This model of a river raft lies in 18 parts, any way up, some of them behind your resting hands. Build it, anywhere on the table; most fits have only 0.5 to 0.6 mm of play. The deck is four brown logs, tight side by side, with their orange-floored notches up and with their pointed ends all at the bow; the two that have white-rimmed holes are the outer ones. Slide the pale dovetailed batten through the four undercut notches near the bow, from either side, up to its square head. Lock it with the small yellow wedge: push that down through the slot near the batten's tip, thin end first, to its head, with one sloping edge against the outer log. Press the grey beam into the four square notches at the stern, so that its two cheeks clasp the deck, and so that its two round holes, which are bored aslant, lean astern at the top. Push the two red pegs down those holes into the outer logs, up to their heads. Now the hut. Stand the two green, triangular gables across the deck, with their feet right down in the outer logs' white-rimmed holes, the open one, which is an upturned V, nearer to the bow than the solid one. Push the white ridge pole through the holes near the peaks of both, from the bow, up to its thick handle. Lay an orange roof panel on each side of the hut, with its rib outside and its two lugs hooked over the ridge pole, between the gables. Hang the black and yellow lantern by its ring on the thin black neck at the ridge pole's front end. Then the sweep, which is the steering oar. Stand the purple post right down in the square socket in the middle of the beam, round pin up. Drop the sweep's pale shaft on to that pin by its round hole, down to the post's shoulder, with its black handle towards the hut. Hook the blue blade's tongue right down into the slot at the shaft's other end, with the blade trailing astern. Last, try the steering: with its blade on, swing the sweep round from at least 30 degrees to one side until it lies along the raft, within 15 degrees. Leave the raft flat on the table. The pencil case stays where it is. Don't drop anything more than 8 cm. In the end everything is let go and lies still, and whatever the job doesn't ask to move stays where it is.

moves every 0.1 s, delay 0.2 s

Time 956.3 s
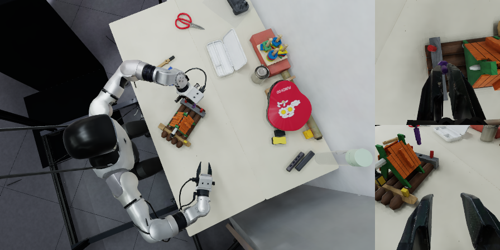C579 R517726250512533594599499488030e470687194 L505728315539586467436500424006e443685336

R502509482498507500500 L501507501501497500494
R501509483497507501500 L501508501500497500494
R502510483497507501500 L501509500
R501509485498506501500 L501508498500498500494
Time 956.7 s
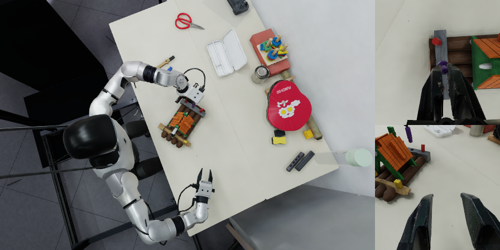C579 R519728244519534592598498481030e469687193 L505732317540587471441501420006e443686336

R501509486498506501500 L501506498
R501508486498506501500 L501505498500498500494
R501508486498506501500 L501505498
R500509486497505501500 L501505498500498501494
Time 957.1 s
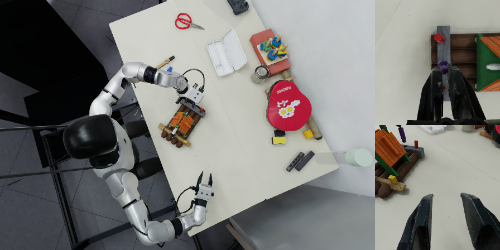C579 R519729241524534591597498475030e468687192 L505735318541587473443501418006e443688336

R500508488497504501500 L501504498
R499506491498503501500 L501502498
R499506492498502501500
R499506493 L501499498
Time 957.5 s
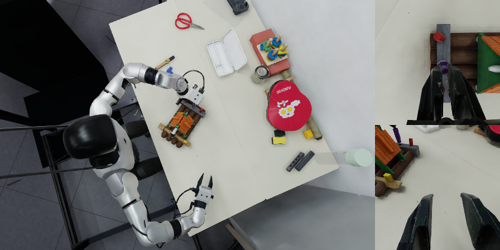C579 R520730239527535590596498472030e467686192 L505736318540588474444501417006e443689336

R498506493 L501499498
R498506494 L501499498
R498504495 L501499498
R499502497
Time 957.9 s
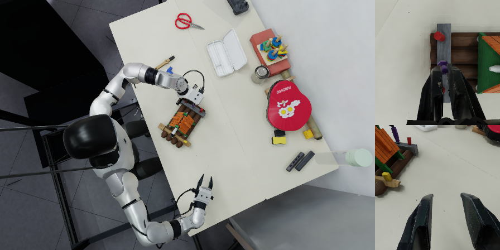C579 R520731238528536589596498471030e467686192 L505736318540588474444501417006e443689336

R500502498
hold
hold
hold
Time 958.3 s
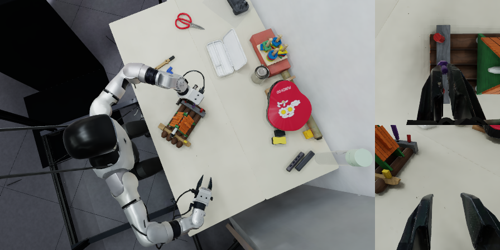C579 R520731237528537589596498470030e467686192 L505736317540588474444501417006e443689336

hold
L498501500
L496502500
L497503501
L498504501
L500504501
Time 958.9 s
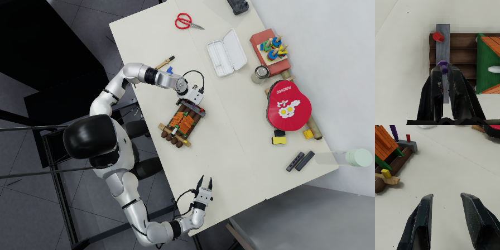C579 R520731237528537589596498471030e467686192 L504737317540588474444501417006e443689336

L500504500
L500504500
L500504500
L499505500
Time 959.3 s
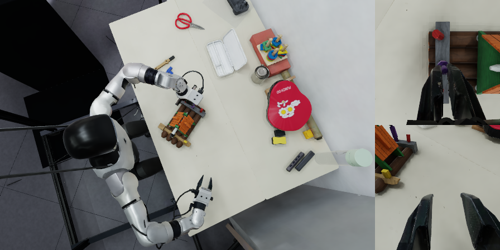C579 R520731237528537589596498471030e467686192 L504738317540588474444501417006e443690336

L499505500
L499504501
L499503501
L499503501
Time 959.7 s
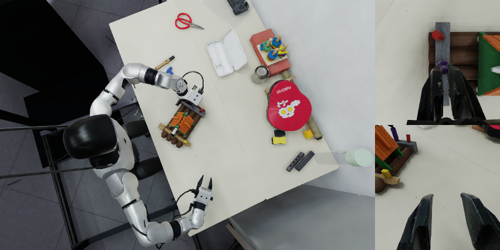C579 R520731237528537589596498471030e467686192 L504739317541587473444501417006e443691337

L499502501
L499502501
L499502501
L499502501
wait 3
L500504501
L500507501
L500506501
L500506500499500500494
